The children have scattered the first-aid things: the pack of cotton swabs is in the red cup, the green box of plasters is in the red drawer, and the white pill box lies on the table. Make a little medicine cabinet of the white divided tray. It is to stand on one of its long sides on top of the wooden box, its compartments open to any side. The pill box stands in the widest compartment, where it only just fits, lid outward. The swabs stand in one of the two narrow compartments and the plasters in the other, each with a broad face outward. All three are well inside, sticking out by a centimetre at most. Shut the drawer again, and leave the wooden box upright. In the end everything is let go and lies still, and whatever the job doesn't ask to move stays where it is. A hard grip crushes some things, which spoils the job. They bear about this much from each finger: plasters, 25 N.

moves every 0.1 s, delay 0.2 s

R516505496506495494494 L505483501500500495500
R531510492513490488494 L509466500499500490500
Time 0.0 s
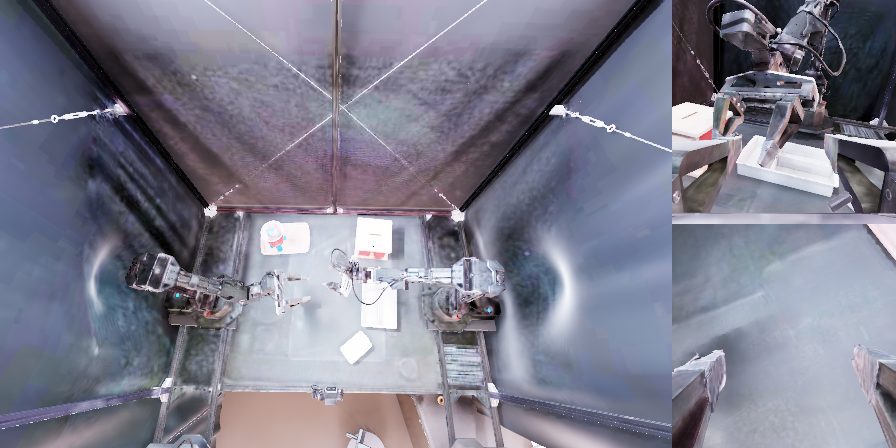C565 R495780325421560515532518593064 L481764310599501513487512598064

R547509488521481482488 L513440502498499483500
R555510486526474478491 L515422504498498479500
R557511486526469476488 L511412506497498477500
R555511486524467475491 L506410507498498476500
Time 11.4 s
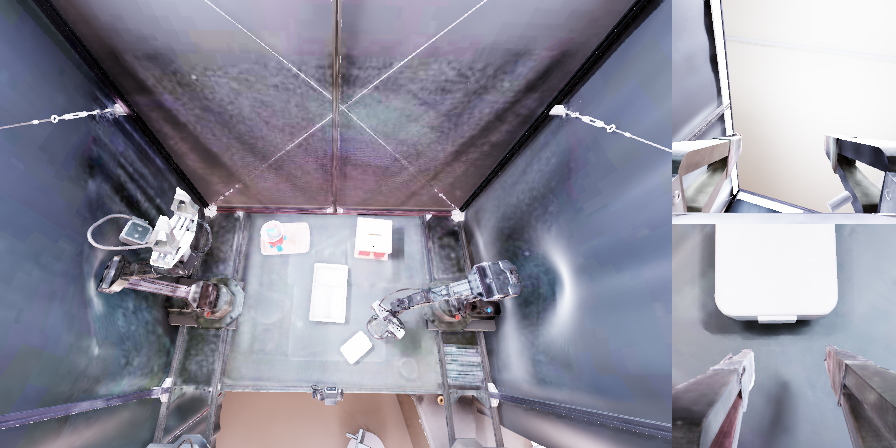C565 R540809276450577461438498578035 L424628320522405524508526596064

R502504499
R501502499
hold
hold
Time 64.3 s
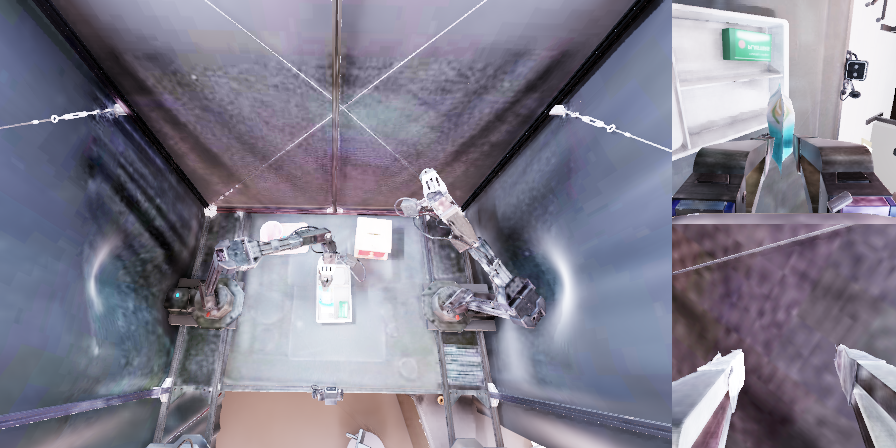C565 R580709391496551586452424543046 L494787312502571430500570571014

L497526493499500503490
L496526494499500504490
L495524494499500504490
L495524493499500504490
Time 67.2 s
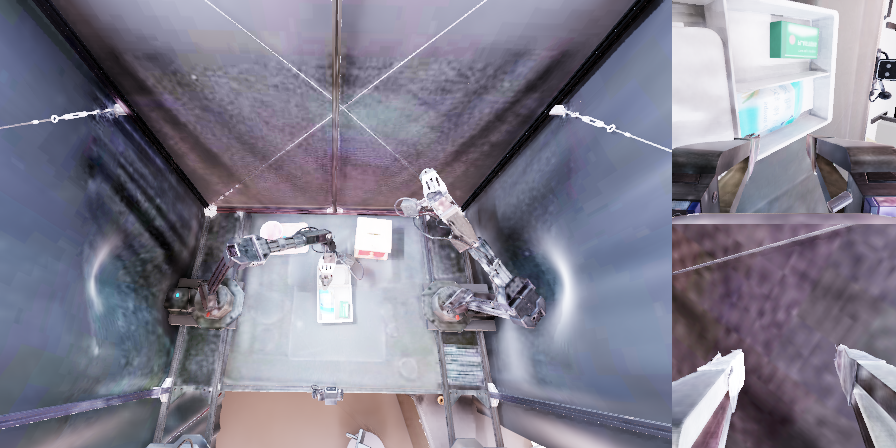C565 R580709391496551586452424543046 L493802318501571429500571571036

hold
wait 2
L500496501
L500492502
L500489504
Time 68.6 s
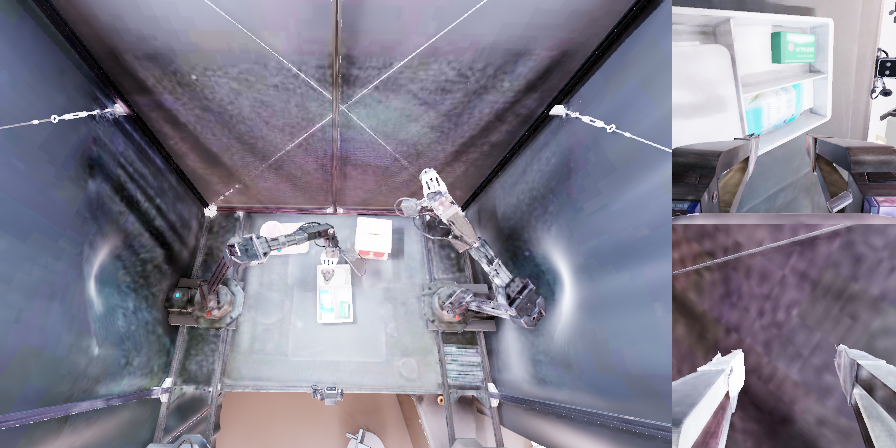C565 R580709391496551586452424543046 L497796323500576435513564576036

L524503488522541479500
L523504491522542481500
L523503492522543483500
L523503492521544485500
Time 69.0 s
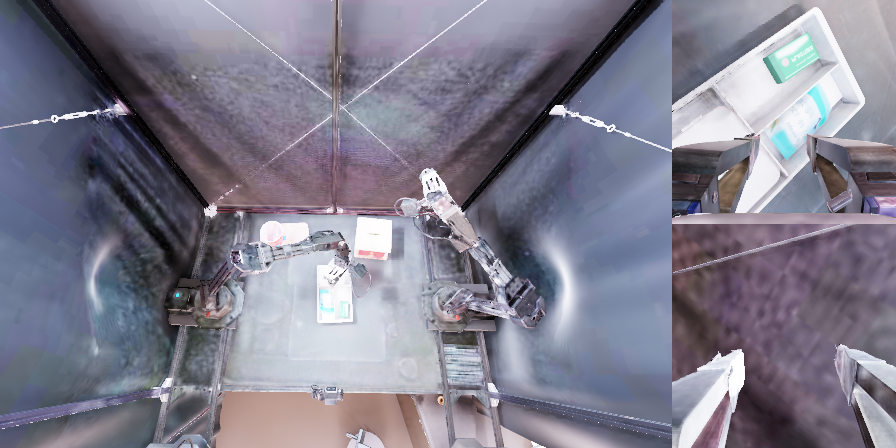C565 R580709391496551586452424543046 L504797321495591459563535569036

L524503491521544487500
L524503492519541489500
L524502492518537491500
L520502493514528494500
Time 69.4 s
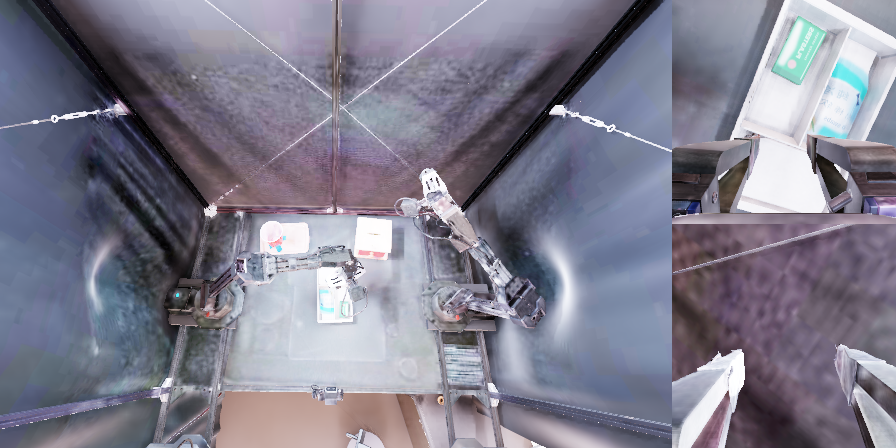C565 R580709391496551586452424543046 L512799319495599485595510530036

L517500492510521495500
L511500495506512497500
L506499496503505498500
L504499496
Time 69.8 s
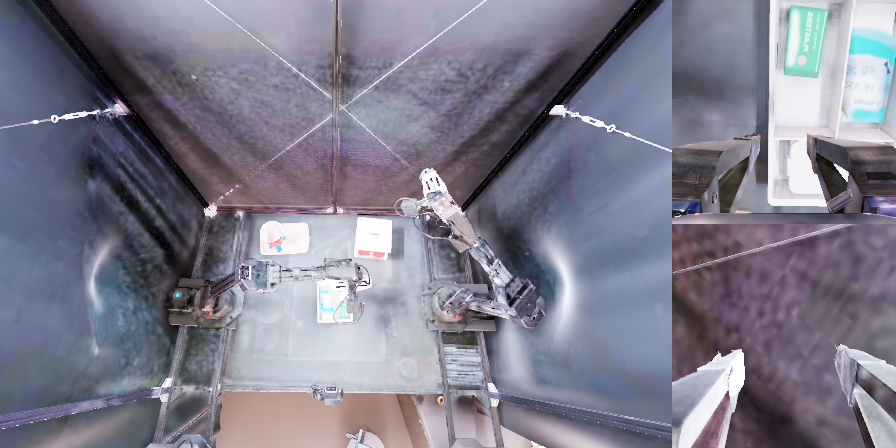C565 R580709391496551586452424543046 L518800318498600500600502504036

L503498495
L502498495
L502498495
L502498495
L501498497
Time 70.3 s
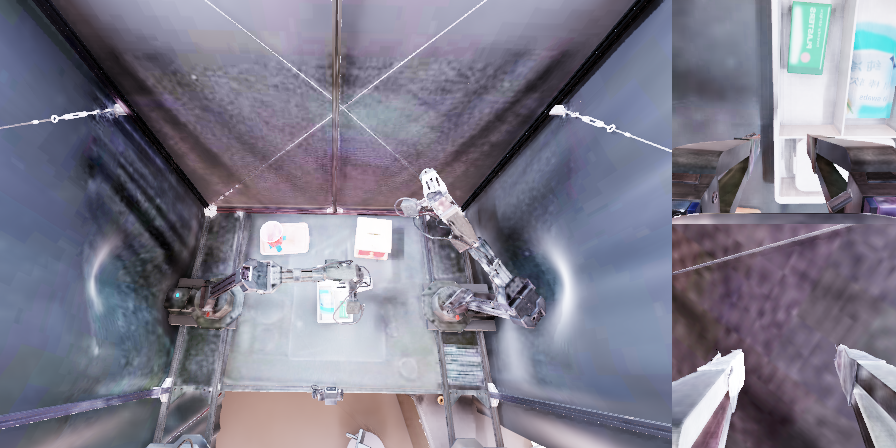C565 R580709391496551586452424543046 L518800318498600501600502503036

L501499498
hold
hold
hold
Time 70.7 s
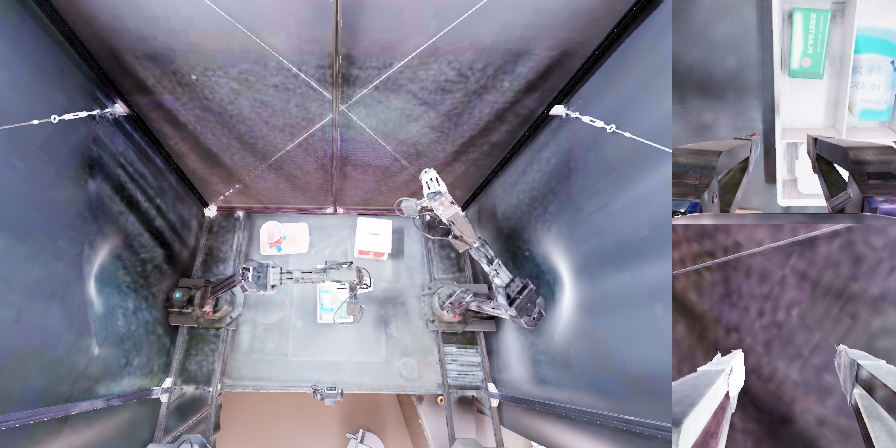C565 R580709391496551586452424543046 L519799317499600501600501502036

L500514499
L500530500
L498537500
L496538499
L496532500
L495530501
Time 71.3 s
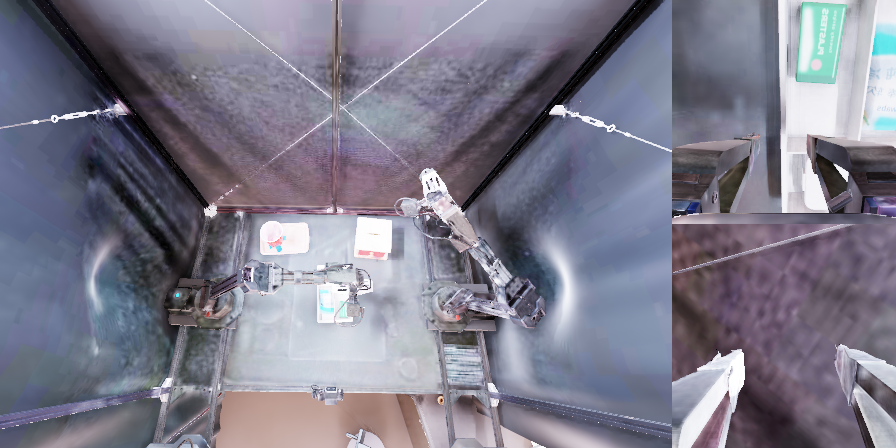C565 R580709391496551586452424543046 L520808317501600501600499502036

L495520501
L495513500
L495508500
L495507501
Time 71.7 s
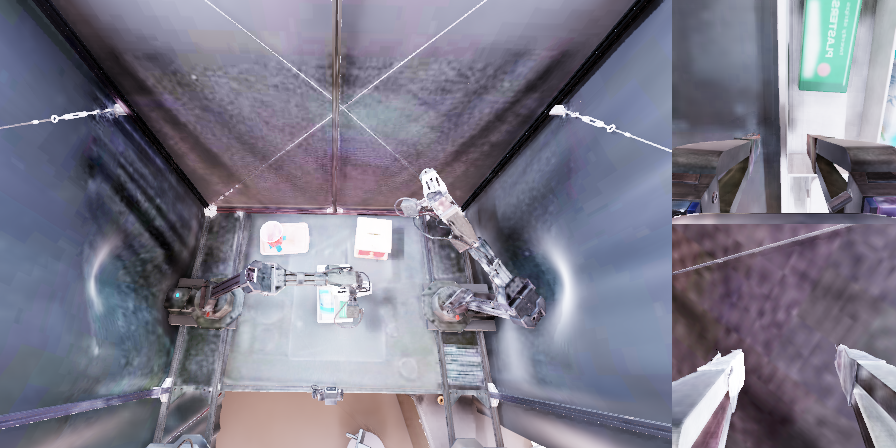C565 R580709391496551586452424543046 L520814317501600501600499502036

L495507501
L495506501
L495505501500500502464
L498502500500500501464
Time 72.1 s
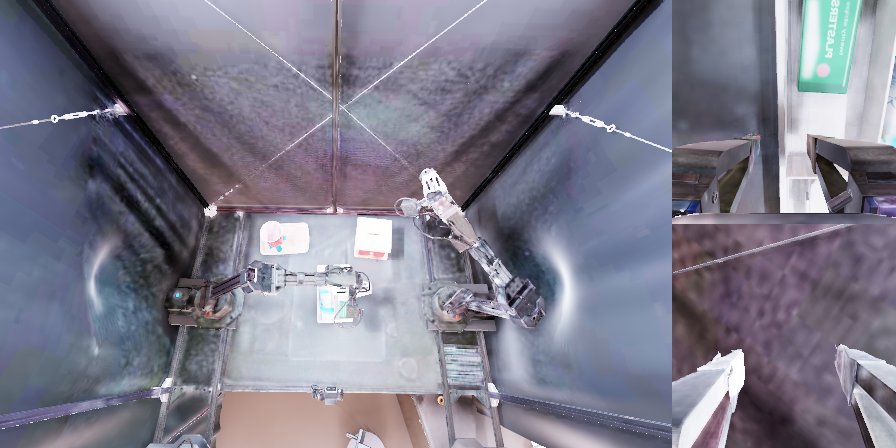C565 R580709391496551586452424543046 L519815317499600501600500502029

L499501500500500500479
hold
hold
hold
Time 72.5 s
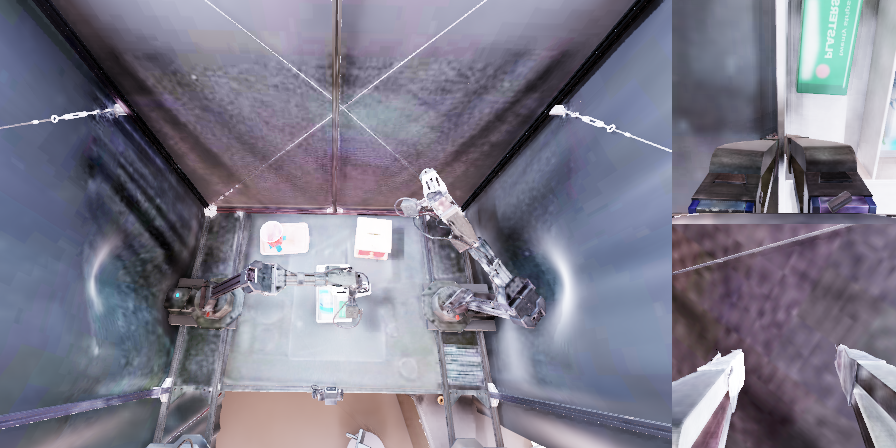C565 R580709391496551586452424543046 L519815317499600501600501502002

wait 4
L500486501
L500473502
L502455503500499496499
L508438506500498490499
L513426510500497484499
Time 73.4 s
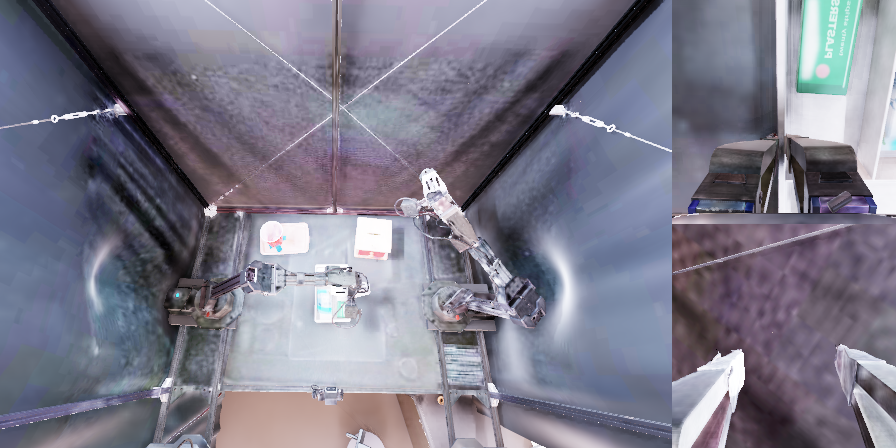C565 R580709391496551586452424543046 L517812317496600501600504502002

L513425514500496481499
L513427521501493480499
L513431525501491479499
L514433529502489479499
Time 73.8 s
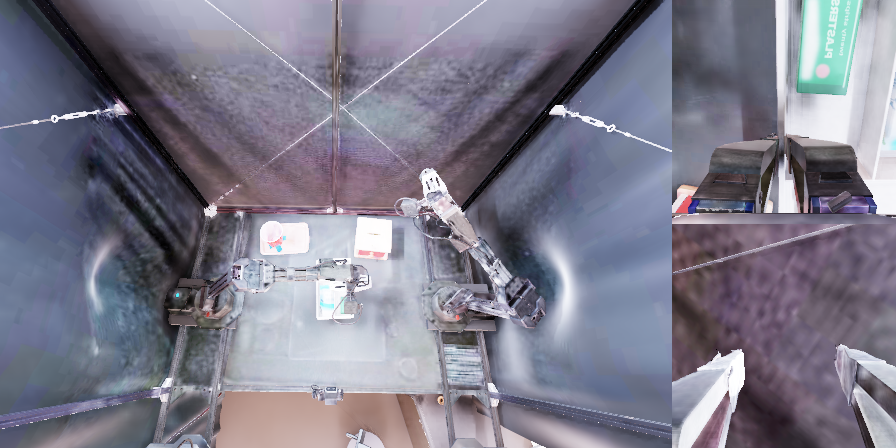C565 R580709391496551586452424543046 L521791320515599502599485505002

L516434532503489478499
L516437536504487477499
L518437540504486476499
L519441545506484475499
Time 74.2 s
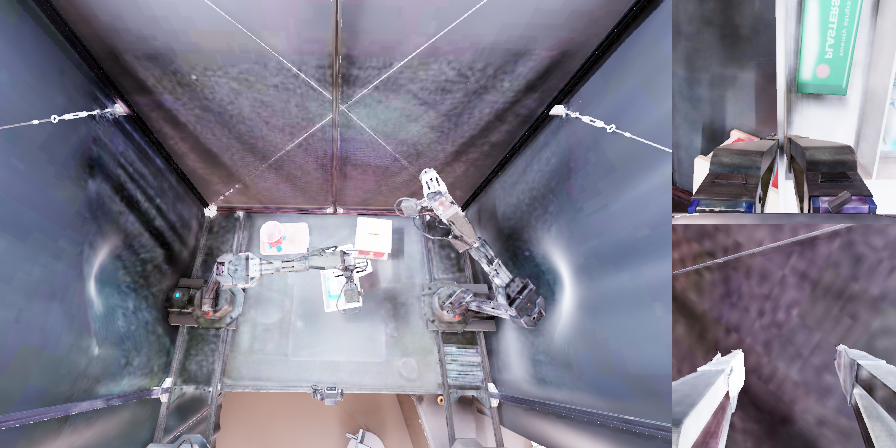C565 R580709391496551586452424543046 L526770331539592509590460516002

L520444548507483475499
L522449552509482474499
L523453554510480473499
L525458558513479472499
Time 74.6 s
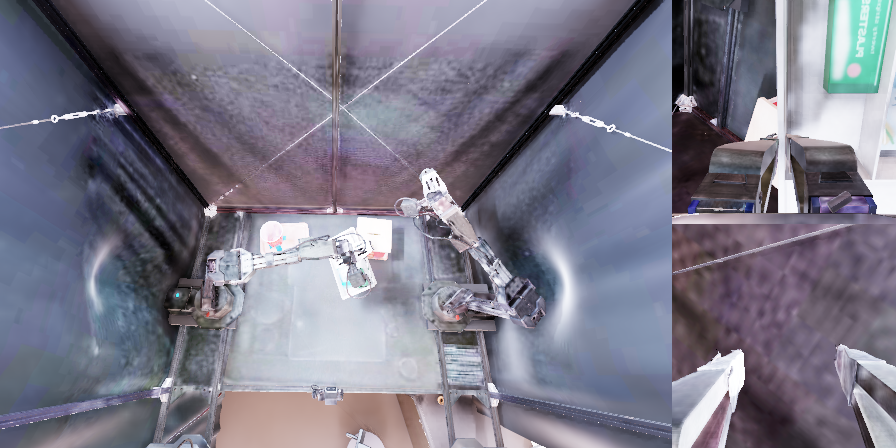C565 R580709391496551586452424543046 L532759344556579524575439527002

L526466559515478473499
L527479558516478476499
L528485557517479479499
L524488546517482482499
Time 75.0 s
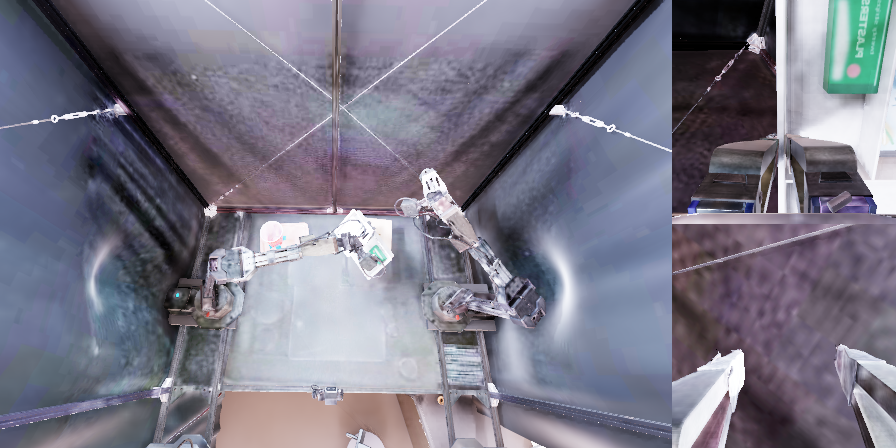C565 R580709391496551586452424543046 L541751363566555551544417533002

L518490537516484485499
L511489523513490487499
L506489512511496490499
L503489504510499491499
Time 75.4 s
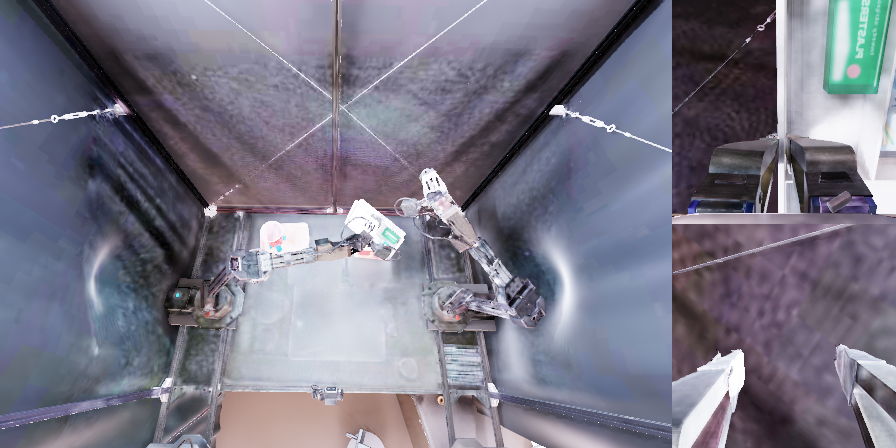C565 R580709391496551586452424543046 L547753377561534572523406525002

L501495500509500493499
L501496497508501493499
L501497495507501494499
L501495494507501494499
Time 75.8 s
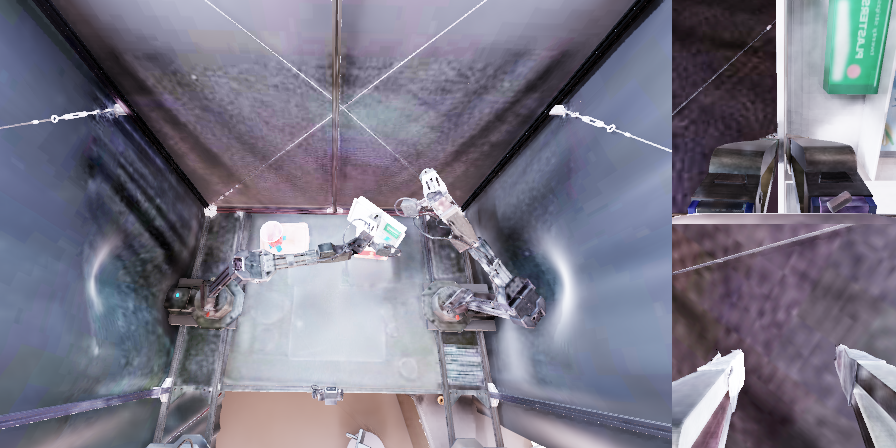C565 R580709391496551586452424543046 L546753379562522575515403516002

L501493493506501494499
L500493495506500494499
L499493496505500495499
L499493496505500495499
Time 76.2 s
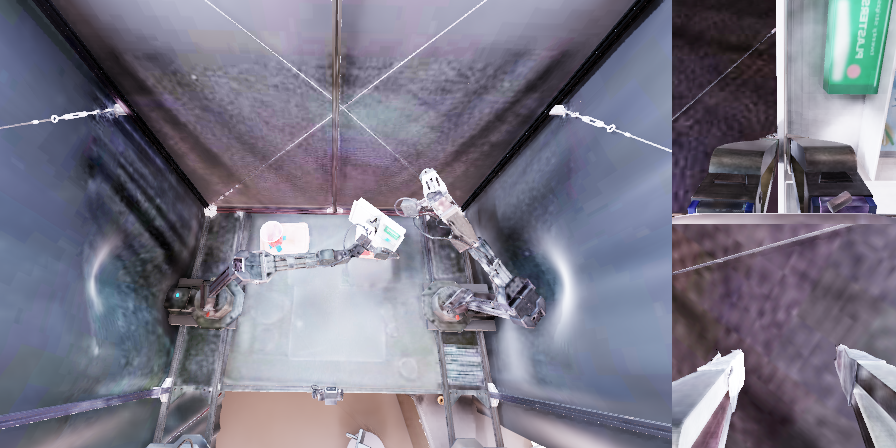C565 R580709391496551586452424543046 L546755377564515576510401510002

L500495496504500496499
L500494496504500496499
L500496495503500496499
L500498496503500496499
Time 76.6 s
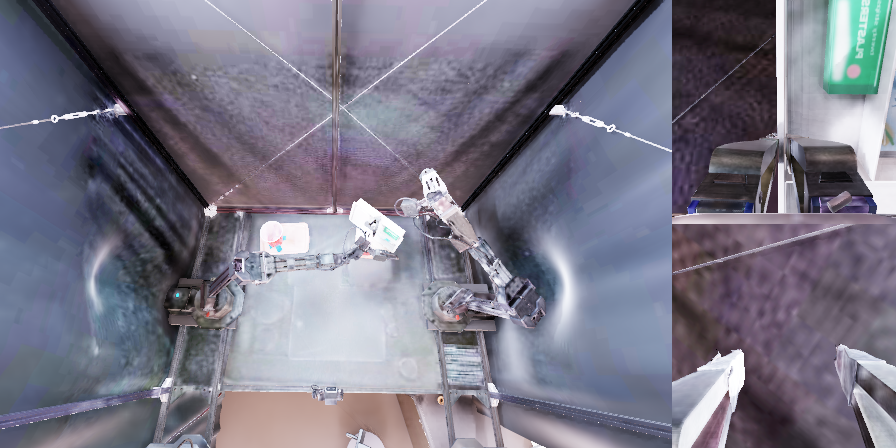C565 R580709391496551586452424543046 L546756376564510576508400506002

L501498497503500496499
L501497496504500495499
L501497496504500495499
L501497496503500496499
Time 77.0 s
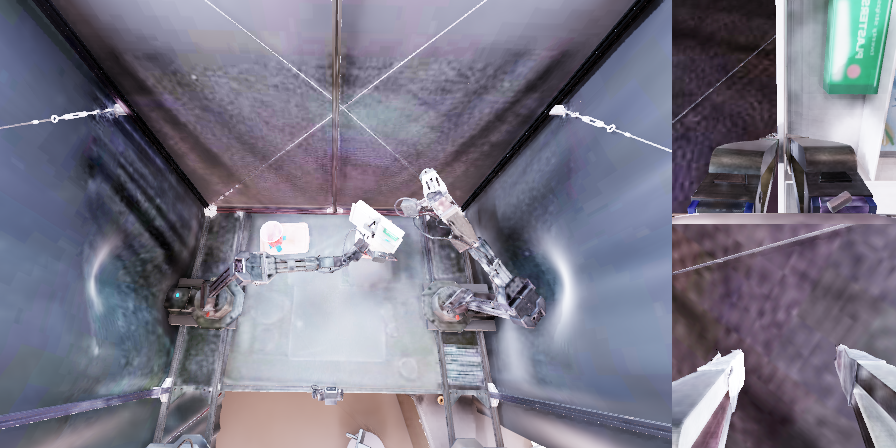C565 R580709391496551586452424543046 L545757376564506576505400504002

L502496497
L502496497
L502497497
L502497497
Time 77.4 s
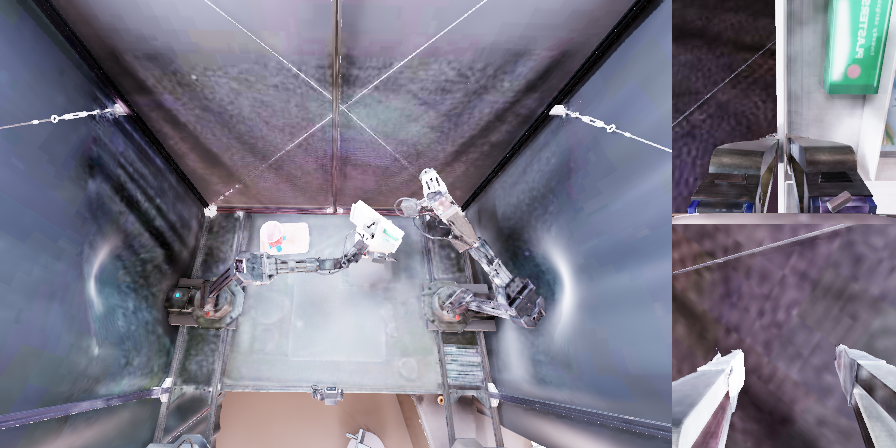C565 R580709391496551586452424543046 L545757376564503576503400501002

L502497497
L502497498
L502497498
L501498499
